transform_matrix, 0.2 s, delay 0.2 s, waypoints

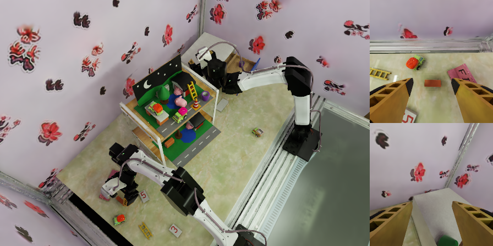R 548 -254 251, 83 -54 -8, -51 -82 27, 70. L 473 415 67, 1 70 -71, 100 -2 0, 72. Camera 119 448 1024, 31 -42 -86, -81 -59 0
right matrix: 0.213 -0.507 0.835 0.548 0.181 -0.819 -0.544 -0.254 0.960 0.267 -0.083 0.251; gripper: 0.070
left matrix: 0.014 1.000 0.012 0.473 0.710 -0.018 0.704 0.415 0.705 -0.001 -0.710 0.067; gripper: 0.072

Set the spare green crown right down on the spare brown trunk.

right matrix: -0.038 -0.682 0.730 0.498 0.083 -0.731 -0.678 -0.253 0.996 0.035 0.084 0.211; gripper: 0.071
left matrix: 0.016 1.000 0.020 0.472 0.707 -0.025 0.707 0.415 0.707 0.003 -0.707 0.067; gripper: 0.071
